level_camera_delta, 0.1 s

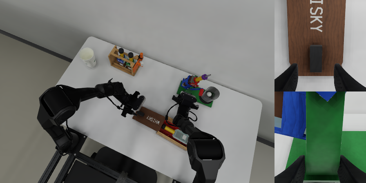R 287 837 286, 35 47 81, 92 1 -40, 40. L 0 810 185, 47 84 -26, -50 1 -86, 42. Camera 869, 0 94 34, 100 0 0

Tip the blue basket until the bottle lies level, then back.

R500500500500500500492 L500500500500500500499
